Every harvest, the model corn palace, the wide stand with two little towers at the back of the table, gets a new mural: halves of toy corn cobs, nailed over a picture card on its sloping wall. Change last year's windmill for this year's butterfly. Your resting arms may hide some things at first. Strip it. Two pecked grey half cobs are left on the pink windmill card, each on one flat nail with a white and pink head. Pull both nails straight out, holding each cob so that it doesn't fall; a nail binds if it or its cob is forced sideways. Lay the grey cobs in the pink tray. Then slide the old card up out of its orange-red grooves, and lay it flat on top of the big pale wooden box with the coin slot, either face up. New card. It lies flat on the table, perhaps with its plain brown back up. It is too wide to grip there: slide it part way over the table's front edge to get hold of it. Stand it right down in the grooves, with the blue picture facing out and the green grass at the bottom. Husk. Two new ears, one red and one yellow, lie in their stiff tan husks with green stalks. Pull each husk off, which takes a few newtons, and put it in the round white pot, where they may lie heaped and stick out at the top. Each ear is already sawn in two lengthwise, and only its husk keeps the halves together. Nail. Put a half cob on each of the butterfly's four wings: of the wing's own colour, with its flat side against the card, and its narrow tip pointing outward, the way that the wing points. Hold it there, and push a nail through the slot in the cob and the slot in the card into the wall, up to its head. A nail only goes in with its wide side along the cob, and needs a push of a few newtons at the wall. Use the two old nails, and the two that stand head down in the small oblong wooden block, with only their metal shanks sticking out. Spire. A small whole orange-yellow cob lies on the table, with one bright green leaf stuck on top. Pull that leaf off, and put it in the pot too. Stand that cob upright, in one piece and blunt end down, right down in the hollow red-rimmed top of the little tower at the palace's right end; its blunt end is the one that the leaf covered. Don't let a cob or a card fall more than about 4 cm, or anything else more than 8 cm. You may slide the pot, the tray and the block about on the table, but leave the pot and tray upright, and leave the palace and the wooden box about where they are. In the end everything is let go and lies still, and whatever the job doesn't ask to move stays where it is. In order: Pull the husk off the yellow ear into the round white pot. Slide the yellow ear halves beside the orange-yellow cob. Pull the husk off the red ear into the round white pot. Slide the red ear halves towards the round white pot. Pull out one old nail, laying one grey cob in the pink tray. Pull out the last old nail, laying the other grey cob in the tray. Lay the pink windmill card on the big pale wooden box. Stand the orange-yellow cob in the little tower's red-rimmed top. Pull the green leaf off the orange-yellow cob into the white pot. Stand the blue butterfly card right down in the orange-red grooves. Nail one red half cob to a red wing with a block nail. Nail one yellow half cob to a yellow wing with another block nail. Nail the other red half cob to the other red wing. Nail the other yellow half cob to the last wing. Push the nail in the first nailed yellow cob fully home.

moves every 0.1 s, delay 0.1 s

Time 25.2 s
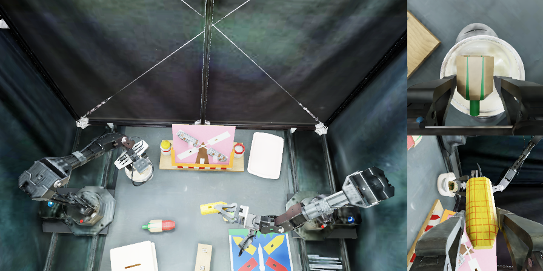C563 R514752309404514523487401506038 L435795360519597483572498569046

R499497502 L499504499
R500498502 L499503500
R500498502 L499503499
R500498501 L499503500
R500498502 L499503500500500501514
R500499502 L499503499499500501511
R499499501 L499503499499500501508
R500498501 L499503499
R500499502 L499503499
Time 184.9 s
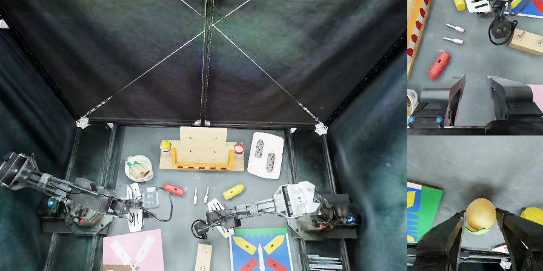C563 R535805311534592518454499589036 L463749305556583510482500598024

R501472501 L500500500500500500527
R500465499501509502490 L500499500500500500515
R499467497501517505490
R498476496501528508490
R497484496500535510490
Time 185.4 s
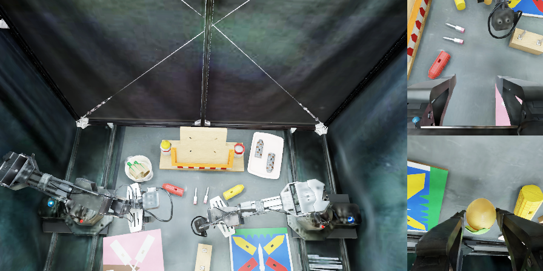C563 R535794310533593515466497594036 L463749305555583510482500598051

R496491495499538510490 L508503498506512503500
R497495495499539509490 L517506496513524505500
R497497494498539507490 L523507496516530505500
R497498495498539505490 L525505498515531504500
R496498495497539504490 L525504498515531503500
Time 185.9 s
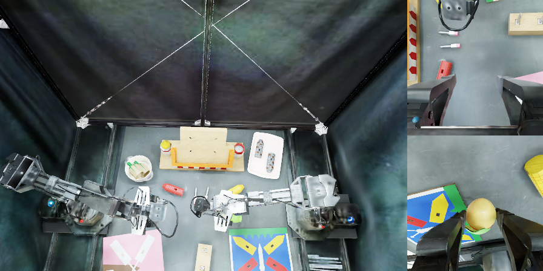C563 R533790307523597498525496597036 L467753303551585508514483598051

R495499496497539504490 L526504499515531503500
R494499496497539503490 L526504499514532503500
R493499497496539503490 L527504499513532503500
R492499498495539502490 L527505500513532502500
R492499499494539501490 L528506500513532501500
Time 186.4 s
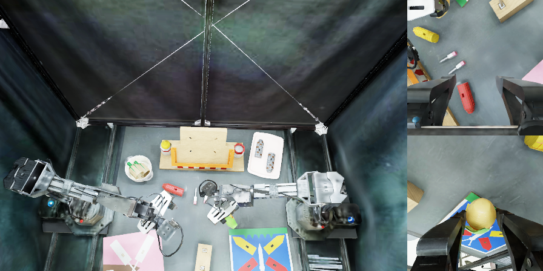C563 R530788305511598483577502564036 L477759303547588504563464569051

R491499500494539500490 L528506500513532501500
R491499501494539500490 L529507501512532501500
R491500502493539499490 L529508501512532500500
R491501503492539499490 L529510502512532500500
R489502505491539498490 L530512502511532499500
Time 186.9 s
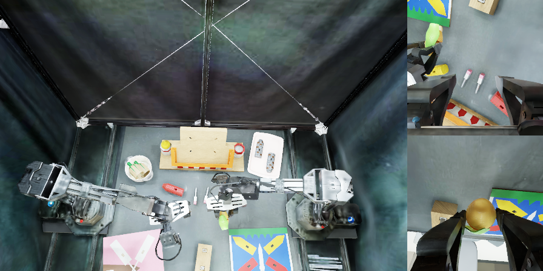C563 R525786305496596472599506508036 L488766303543590500589458515051

R489503506491539498490 L532513503511532499500
R491507508491537497490 L534519504511532498500
R492510508491534497490 L535525503511532498500
R495521506494523498490 L533529502507523498500
R498532503496512498490 L529531502504514498500
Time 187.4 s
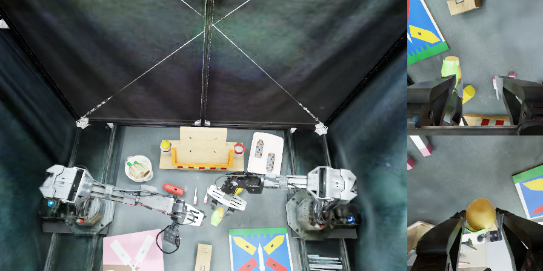C563 R520787308481592466589502453036 L500778303539592496583462459051

R501539501498505498490 L525528502501505498500
R503543501499503498490 L521524501
R503531501 L514511501
R503519501500501497490 L509499502
R504512500499500497490 L506492502499499497500
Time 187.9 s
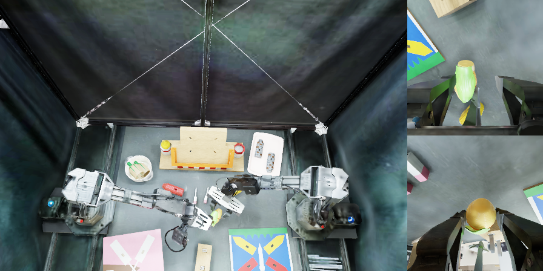C563 R519798309477591466585502447036 L507792303538592495579465450051

R504510500499500497490 L505490503
R503509500 L505491503
R503509500 L505490503
R503509500 L504491503
R503508501 L504490503
R503509500 L504490502
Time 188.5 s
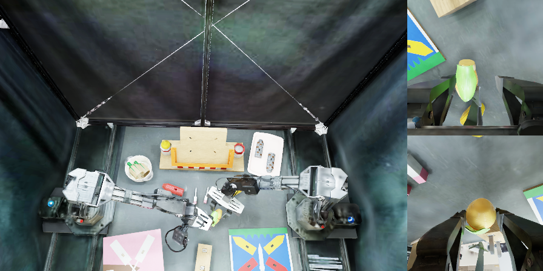C563 R519798308478591466585501447036 L508792303539592495579464450051

R503507500 L504490503
R503506500 L504491502
R502505501 L503492501
R502506500 L503492500
R502506500 L502492500
R502505500 L502493500
R502506500 L502493500
R502505500 L502493500
R502505500 L502493500
R502504501 L502493500
R502505501 L502493500
R502505500 L502493500
R502505500 L502493500
R502505500 L501494501
R502505500 L502494500
R502505500 L502493500
R502509501 L502493501
R502513500 L502493500
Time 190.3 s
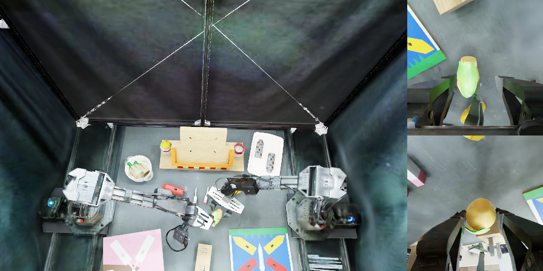C563 R519799308478591466585500447036 L508792304539592495579463450051

R502513500 L502493500
R503513500 L502492500
R503512501500501498490 L502493500
R504513500 L502493500
R503513500 L502494500
